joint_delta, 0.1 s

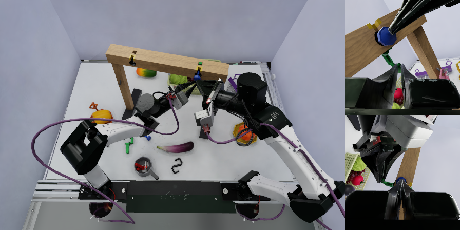R joints 34 62 76 -30 -25 -101, 269 -72 400, 48 84 -26, 6 26 96, 0. L joints -45 94 55 65 18 26, 325 -73 340, 38 -83 41, -65 -56 -52, 9. Camera -172 21 944, 51 -1 -86, 0 -100 1

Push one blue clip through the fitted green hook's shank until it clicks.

R493505503503494498500 L500500500500500500491
